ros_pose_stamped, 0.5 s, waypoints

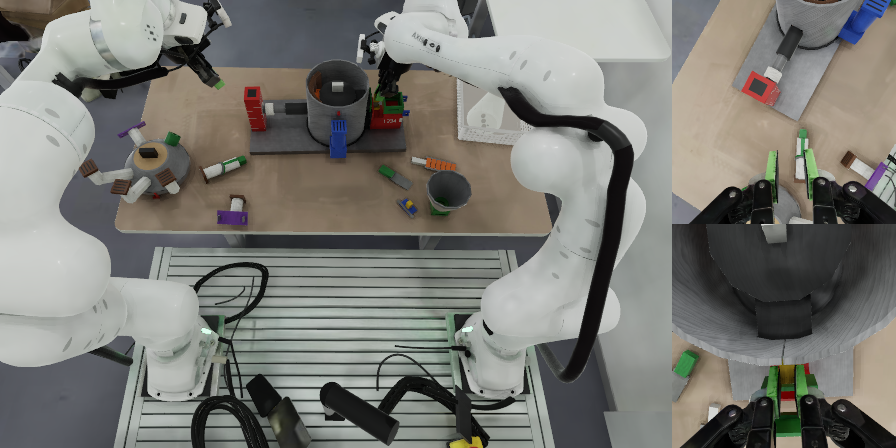R 617 -115 138, -2 26 -96, 100 4 -1, 12. L 504 287 302, 22 -29 -93, -84 -55 -3, 22. Camera -192 25 1009, 43 -2 -91, 0 -100 2
right_pose: {position: {x: 0.6169, y: -0.1148, z: 0.1378}, orientation: {x: -0.686, y: -0.715, z: -0.089, w: 0.100}}
right_gripper: {position: 0.0118}
left_pose: {position: {x: 0.5043, y: 0.2872, z: 0.3017}, orientation: {x: 0.863, y: -0.469, z: 0.170, w: 0.074}}
left_gripper: {position: 0.0218}

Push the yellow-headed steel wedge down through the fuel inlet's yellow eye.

right_pose: {position: {x: 0.6171, y: -0.1148, z: 0.1214}, orientation: {x: -0.686, y: -0.715, z: -0.090, w: 0.101}}
right_gripper: {position: 0.0000}
left_pose: {position: {x: 0.5043, y: 0.2874, z: 0.3017}, orientation: {x: 0.863, y: -0.469, z: 0.170, w: 0.074}}
left_gripper: {position: 0.0213}
